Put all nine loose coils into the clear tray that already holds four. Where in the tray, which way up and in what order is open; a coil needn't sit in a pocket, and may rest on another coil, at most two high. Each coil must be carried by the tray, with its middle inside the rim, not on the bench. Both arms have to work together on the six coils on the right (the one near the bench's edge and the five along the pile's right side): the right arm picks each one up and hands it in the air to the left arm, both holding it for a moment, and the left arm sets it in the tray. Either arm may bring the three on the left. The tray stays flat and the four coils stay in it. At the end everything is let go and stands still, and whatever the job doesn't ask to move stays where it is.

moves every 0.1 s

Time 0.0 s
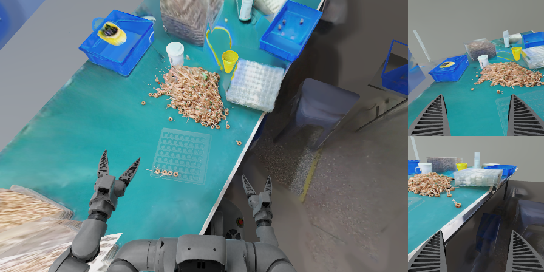C565 R567775325502540592600497499118e541720164 L416703331506533594596525485119e396708179

L502504506500500500460
L504508511500500500460
L508517524498500498460
L511525534495501496460
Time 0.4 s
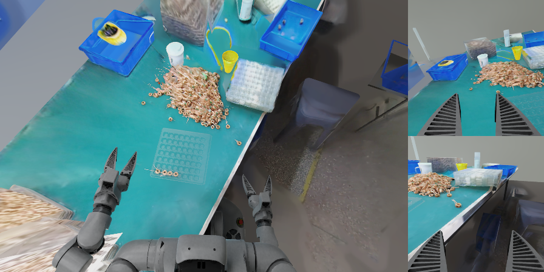C565 R567775325502540592600497499118e541720164 L418706336506534594596523485067e391704181

L515531539492502493468
L516532542491502492492
L516532543490502492500e460468567
L517532543490502492500e469475569
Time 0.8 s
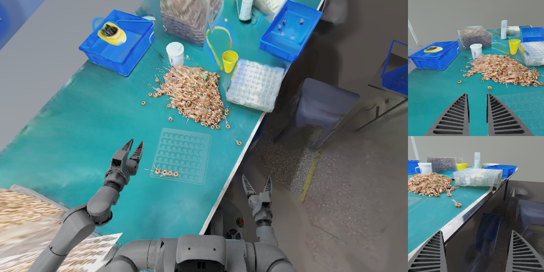C565 R567775325502540592600497499118e541720164 L424722354513546588598509481035e374687206

L517530543492502492500
L516531542492501493500
L513525537495501495500
L512521531498501498500
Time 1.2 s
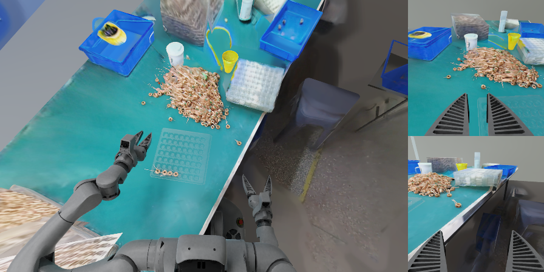C565 R567775325502540592600497499118e541720164 L430734369518552583598499480035e369681227

L509514520
L506509513
L502504507
L500501503
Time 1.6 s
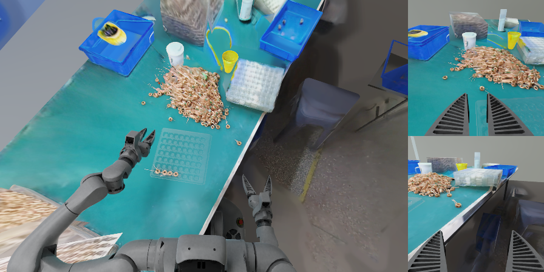C565 R567775325502540592600497499118e541720164 L432737374519552583598499479035e369680234

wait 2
Le500500500
L500501501500500499500e500501501
L500502501e500503501
L500501503500500498500e500505501
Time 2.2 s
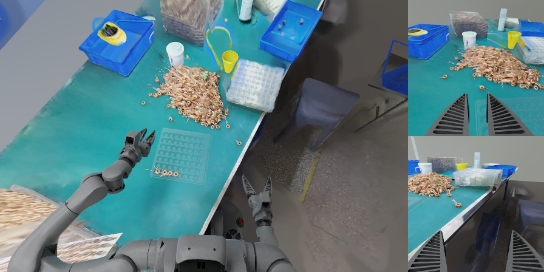C565 R567775325502540592600497499118e541720164 L432738374519553583598497479035e369681234

L500502504e500506502
L501502504500499498500e500507503
L502503505500500498500e499509504
L502503506500500497500e499510504
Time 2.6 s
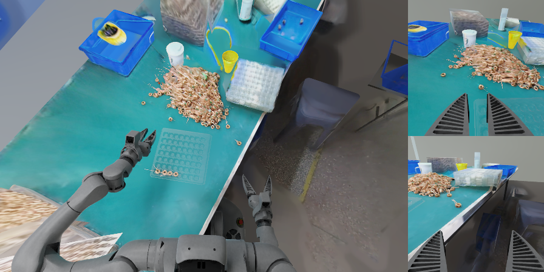C565 R567775325502540592600497499118e541720164 L433741375520553582598494480035e369684236

L503502507501500497500e499511504
L504503508501500497500e499511505
L505502510501500496500e500512507
L506501512501501496500e500513508
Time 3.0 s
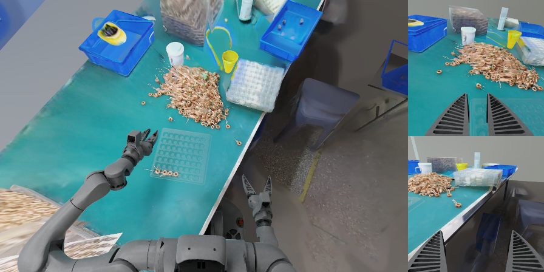C565 R567775325502540592600497499118e541720164 L435746377523553581597489480035e369689238

L507500513501501496500e500513510
L508501514501501496500e500513511
L510502514501502496500e500513513
L511500515501502496500e500513514
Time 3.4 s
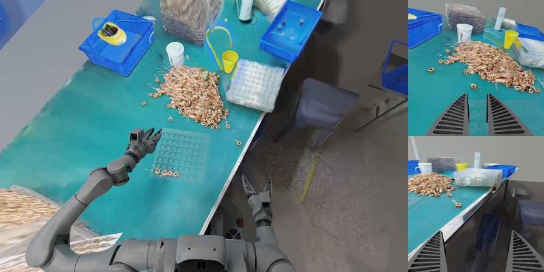C565 R567775325502540592600497499118e541720164 L439750381528553580596483478035e369694243

L512499516501502496500e501512516
L514499517501502497500e501511518
L515499517501503497500e501510519
L515496519502503497500e502508520
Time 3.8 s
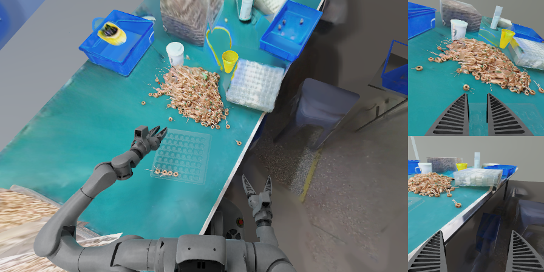C565 R567775325502540592600497499119e541720164 L445755386533553578594478475035e369699250

L516498518501503498500e502506521
L518496519501503498500e502504523
L518492520502504498500e503502523
L517492520502504499500e503501523
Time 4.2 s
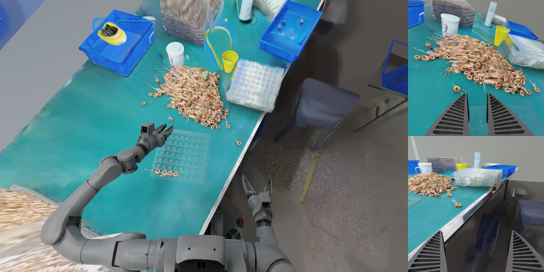C565 R567775325502540592600497499119e541720164 L453759391538554575592475471035e371701259

L516493520501504499500e503499524
L516492520502504500500e503496524
L514492519502504501500e503493523
L513491518501503501500e504491522
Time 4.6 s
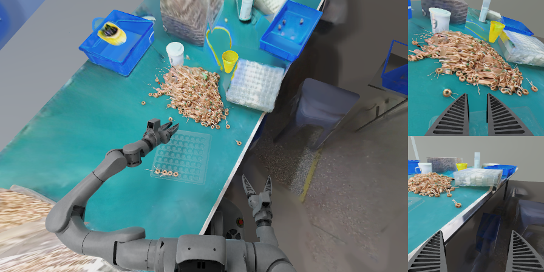C565 R567775325502540592600497499119e541720164 L460762396542555572591475466035e372700268

L510489519502503501500e504489522
L509488518502503502500e504488520
L506489518502503502500e504486519
L505489517501503503500e504484518
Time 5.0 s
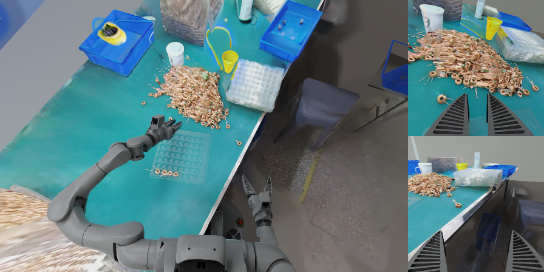C565 R567775325502540592600497499119e541720164 L463764401543557569590477462035e374696276

L501488516501502503500e504483516
L499487515502502504500e504482514
L497490514502502504500e503481512
L494489514502502504500e503480511
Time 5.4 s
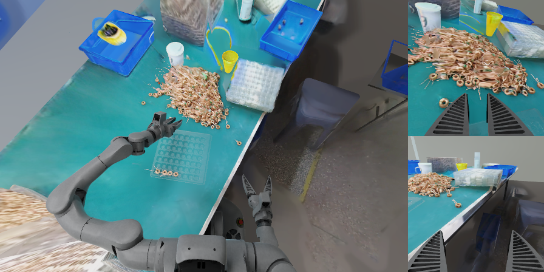C565 R567775325502540592600497499119e541720164 L463765404542561567590482460035e376689282

L491486515502501504500e503480509
L488486514502500504500e503480507
L487487512501500504500e503481505
L486486512502500504500e502481504
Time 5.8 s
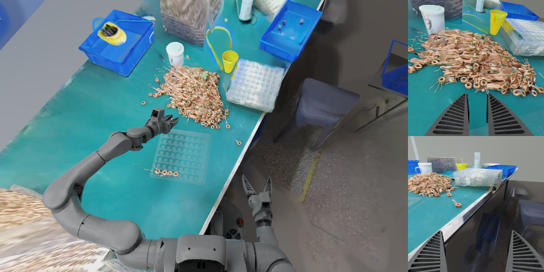C565 R567775325502540592600497499119e541720164 L458764408539563567591487460035e377682284

L485490509501500504500e502482503
L484488510501499504500e502483501
L483487510502499504500e502484501
L484491506501499504500e501485499
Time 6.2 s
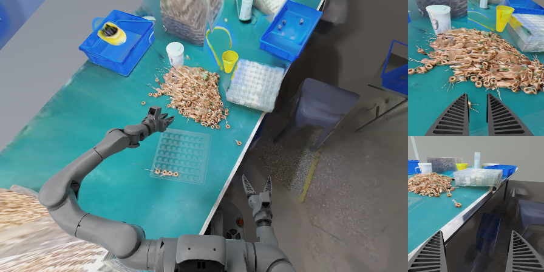C565 R567775325502540592600497499119e541720164 L451763410534565568592493461035e378676285

L484489507501499503500e501486498
L485490506501499503500e501487498
L486492504e501489498
L488492504501500502500e500490497
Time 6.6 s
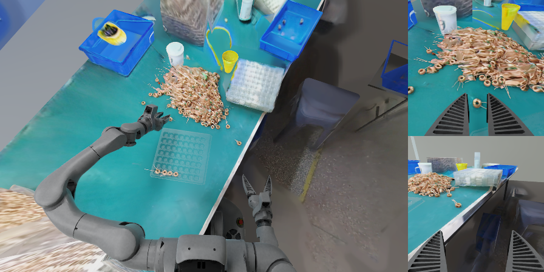C565 R567775325502540592600497499119e541720164 L445762411531567568592496462035e378672284

L489491505e500492498
L492493503501499501500e500494498
L494495502e500496499
L496496502e500497500
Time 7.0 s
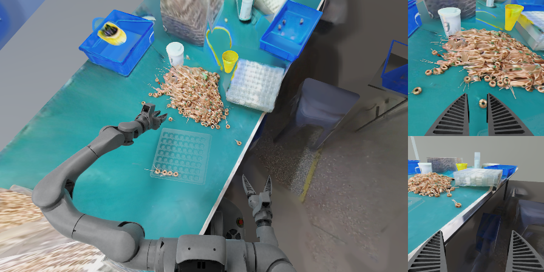C565 R567775325502540592600497499119e541720164 L442761412529567569593498463035e378670284

L499497501e500499500
L500498501
hold
hold
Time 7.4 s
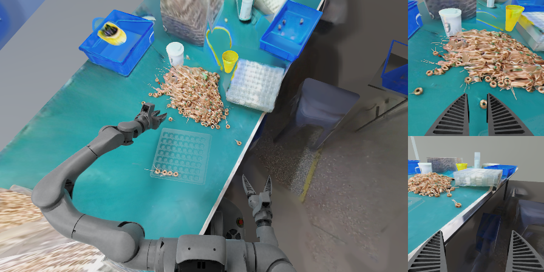C565 R567775325502540592600497499119e541720164 L441760412529566569593498463035e378670284

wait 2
L502504501500502501500
L505508502500503501500
L507513502499508501500
L508516501498513500500
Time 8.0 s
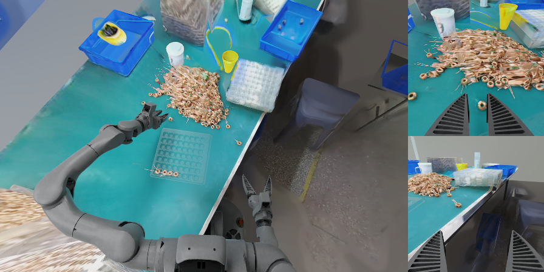C565 R567775325502540592600497499119e541720164 L444763414535566566589499455035e380670286

L505519501498514501500
L504520501498515501500
L506518502498515501500
L505517503499514501500
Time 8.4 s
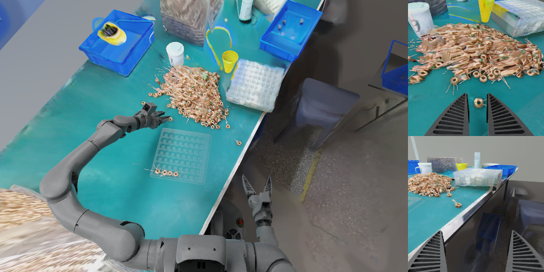C565 R567775325502540592600497499119e541720164 L447769415547568556577499437035e382671291

L506517502499513501500
L505517502499511500500
L505514503499506500500
L503513502e508502511
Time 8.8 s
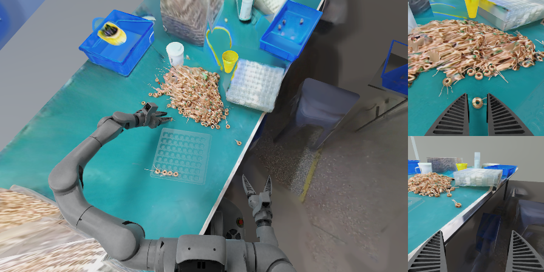C565 R567775325502540592600497499119e541720164 L449775416553569549569498428035e386673296

L503508500
L503499502
L502498502
hold
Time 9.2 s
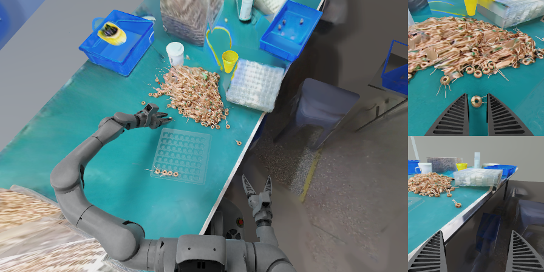C565 R567775325502540592600497499119e541720164 L449776416553569549569498427035e387673297

hold
L501501501
L501503502
L501505502
L500505501
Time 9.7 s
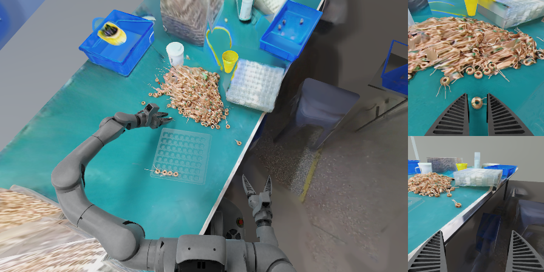C565 R567775325502540592600497499119e541720164 L450777416553569549569498428035e388673298

L500505500
L501506500
L501506501
L501505501
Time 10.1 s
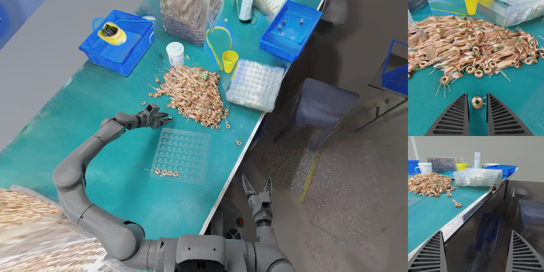C565 R567775325502540592600497499119e541720164 L450779417553569549569498428035e388674299

L501505501
L501506501
L500506501
L500505501
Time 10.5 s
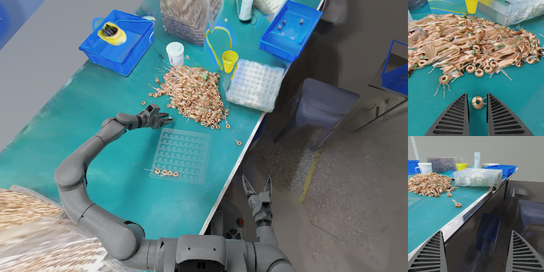C565 R567775325502540592600497499119e541720164 L450780417553569549569498428035e389675300

L501504500
L502504500
L501504500
L501505501
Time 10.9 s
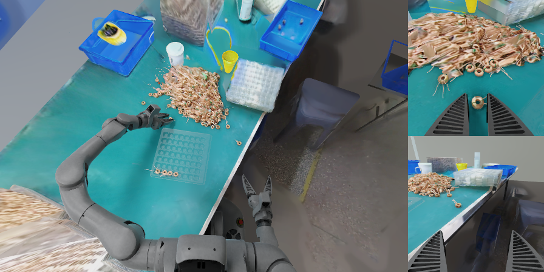C565 R567775325502540592600497499119e541720164 L451782418553569549569498428035e389675300

L501504501
L501503500
hold
L500502500
L500502500
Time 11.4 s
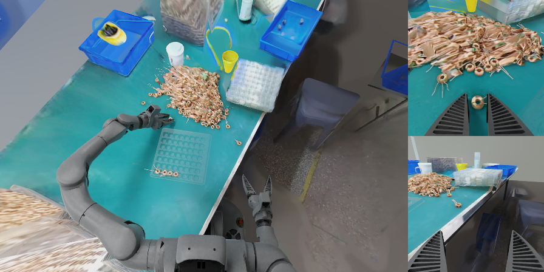C565 R567775325502540592600497499119e541720164 L451783418553569549569498428035e390676301

L500502500
L501502500
L500502501
L500502501
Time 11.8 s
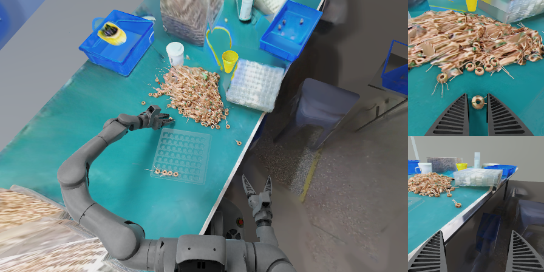C565 R567775325502540592600497499119e541720164 L451783418553569549569498428035e390676301

hold
L501502499
L500500500
hold
hold
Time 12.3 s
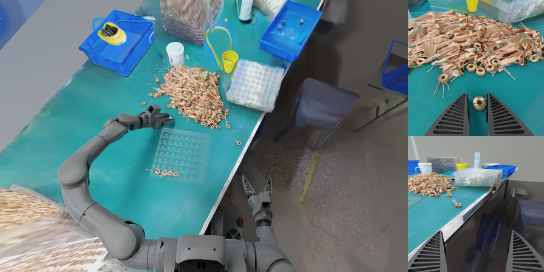C565 R567775325502540592600497499119e541720164 L451783419553569549569499428035e390676301

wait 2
L501499497500500500492
L502497496500500500492
L500498498500500500484
L499499500500500500484
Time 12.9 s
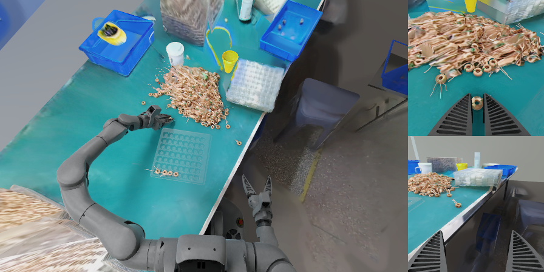C565 R567775325502540592600497499119e541720164 L452783418553569549569498428020e390676301

L499500500500500500487
L499500500500500500488
L499500500500500500492
L500500500500500500492
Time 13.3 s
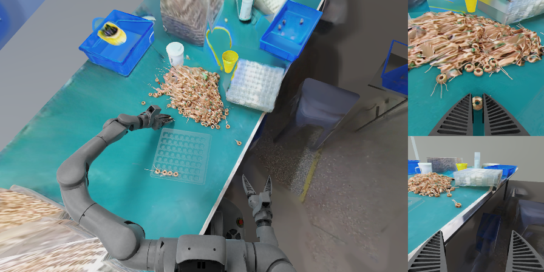C565 R567775325502540592600497499119e541720164 L451783418553569549569498428018e389676300

L500492497500500500492
L501484495
L505472480500505500490
L510465467500511501490
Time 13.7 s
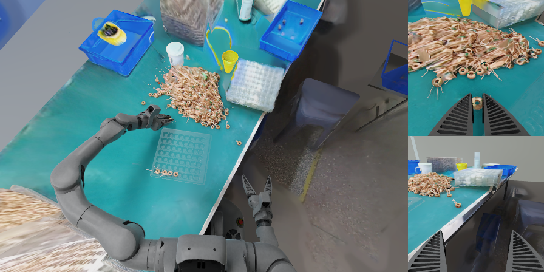C565 R567775325502540592600497499119e541720164 L453777414555569547567498426018e387673298

L514471451501519501490
L518478441501524500490
L520490439501525499490
L521497442501525499490
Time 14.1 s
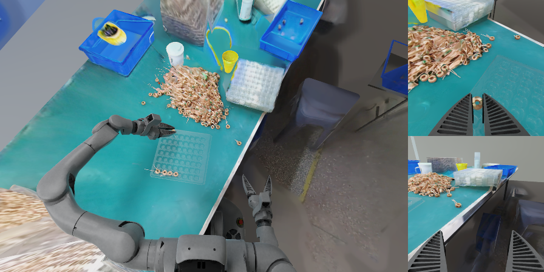C565 R567775325502540592600497499119e541720164 L462770387568569525536498407018e381671288

L519507450500520500490
L516511457501515500490
L512516468501509500490
L509518476500504500490
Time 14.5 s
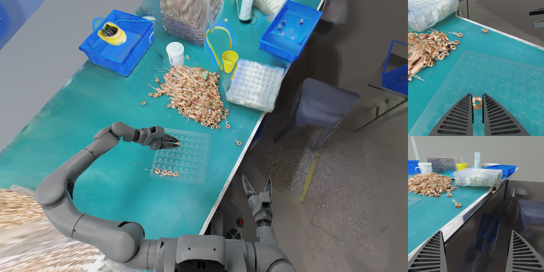C565 R567775325502540592600497499119e541720164 L467775371571569512519498402018e379673286

L505516488
L502513495e502499503
L501507499e503497504
L502496505
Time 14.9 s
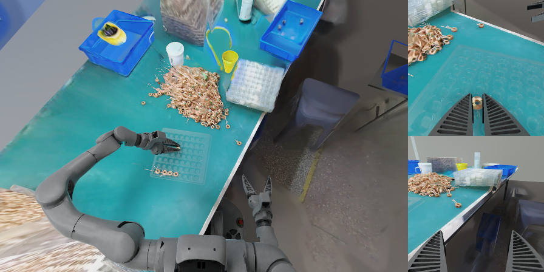C565 R567775325502540592600497499119e541720164 L468779368571570511518497402018e379673286

L501497503
L501499502
hold
hold
hold
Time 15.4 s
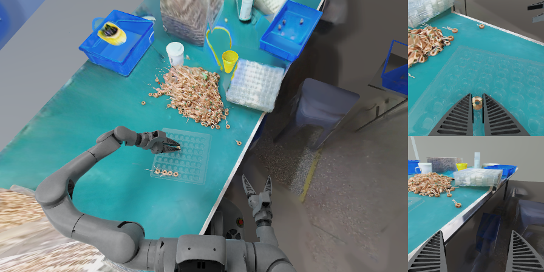C565 R567775325502540592600497499119e541720164 L468779369571570512518498402018e379673286

hold
L500500500500500500518
L500500500500500500518
L500500500500500500514
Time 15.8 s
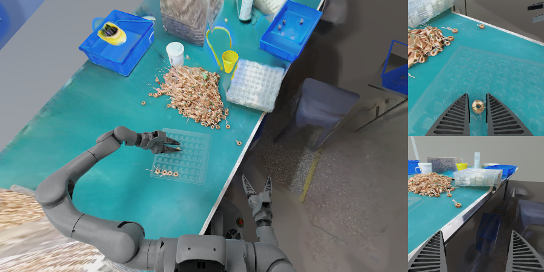C565 R567775325502540592600497499119e541720164 L468779369571570512518498402033e379673286

hold
hold
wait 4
L497493503
L495487505
